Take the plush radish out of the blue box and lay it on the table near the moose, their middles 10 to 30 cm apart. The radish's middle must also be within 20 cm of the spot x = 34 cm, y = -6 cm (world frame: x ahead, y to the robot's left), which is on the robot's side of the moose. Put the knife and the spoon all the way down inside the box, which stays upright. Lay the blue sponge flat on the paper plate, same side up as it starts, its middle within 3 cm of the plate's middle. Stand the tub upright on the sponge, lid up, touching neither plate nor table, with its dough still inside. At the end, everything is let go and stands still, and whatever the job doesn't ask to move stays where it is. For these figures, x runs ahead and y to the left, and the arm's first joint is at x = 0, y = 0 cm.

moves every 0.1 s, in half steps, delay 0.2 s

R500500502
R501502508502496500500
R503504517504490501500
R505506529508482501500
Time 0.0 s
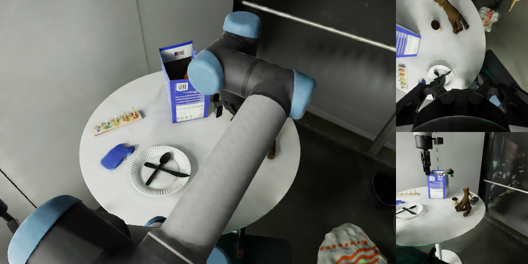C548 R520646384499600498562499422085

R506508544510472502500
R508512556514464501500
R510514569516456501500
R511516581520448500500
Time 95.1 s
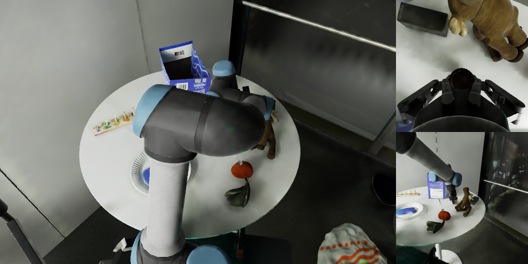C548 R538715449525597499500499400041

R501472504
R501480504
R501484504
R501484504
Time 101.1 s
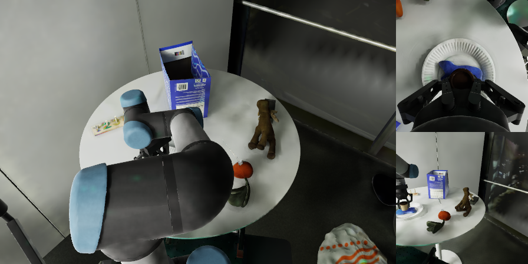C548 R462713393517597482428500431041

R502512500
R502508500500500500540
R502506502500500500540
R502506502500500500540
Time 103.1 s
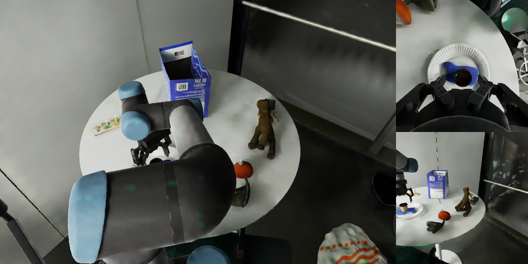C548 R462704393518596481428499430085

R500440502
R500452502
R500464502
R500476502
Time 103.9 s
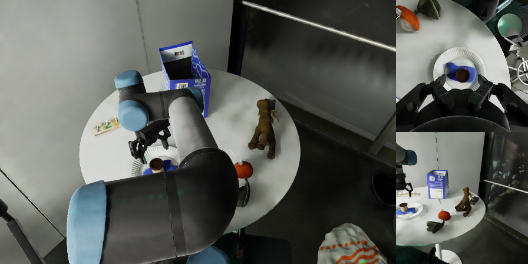C548 R462695393518597481428499430085

hold
hold
R500504500
R500504500
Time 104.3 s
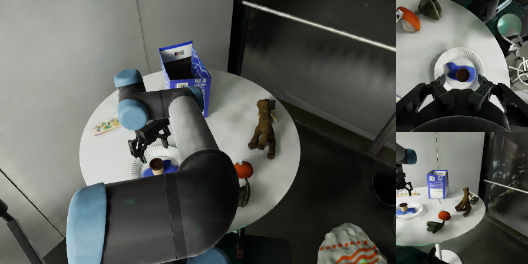C548 R462694393517597482428500430085

R500504500
R500504500
R500504498
hold
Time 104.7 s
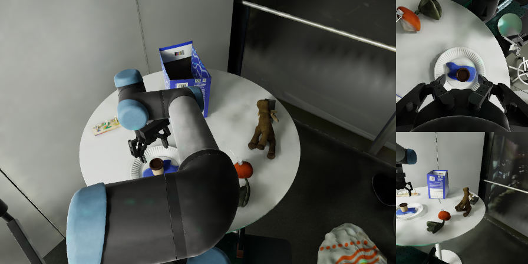C548 R462694393517597482428500430085

hold
hold
hold
hold
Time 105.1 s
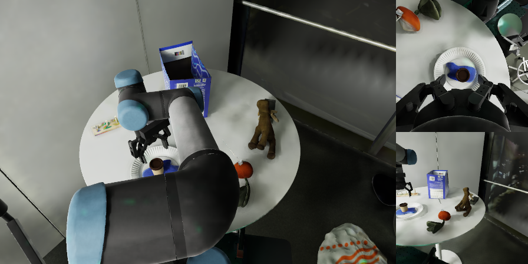C548 R462695393517597481428500430085

hold
hold
hold
hold
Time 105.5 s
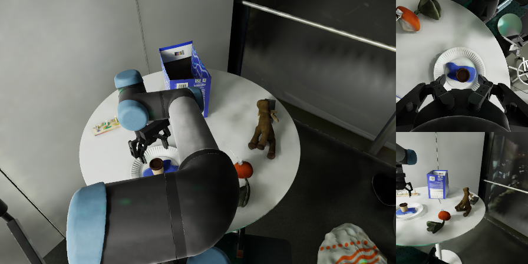C548 R462695393517597481428500430085

done
